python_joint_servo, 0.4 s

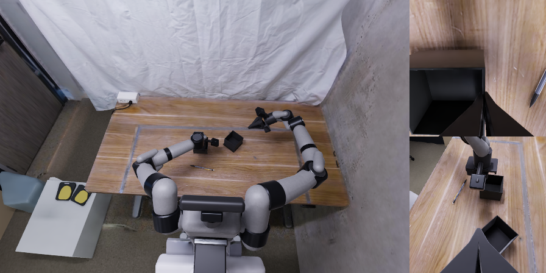R joints -57 54 -50 -71 44 -12 -88, 489 -196 262, -13 84 -53, 99 15 0, 0. L joints -45 30 -61 -101 -29 56 -77, 461 72 58, 0 -1 -100, -100 2 0, 2. Camera -160 8 1196, 53 3 -85, 4 -100 -1
right.servo_j([-0.997, 0.946, -0.869, -1.247, 0.769, -0.216, -1.542])
right.gripper.move(0.000)
left.servo_j([-0.782, 0.530, -1.061, -1.767, -0.502, 0.974, -1.345])
left.gripper.move(0.002)

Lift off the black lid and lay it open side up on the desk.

right.servo_j([-1.005, 0.947, -0.889, -1.243, 0.779, -0.242, -1.533])
left.servo_j([-0.769, 0.522, -1.055, -1.751, -0.506, 0.961, -1.334])
left.gripper.move(0.000)
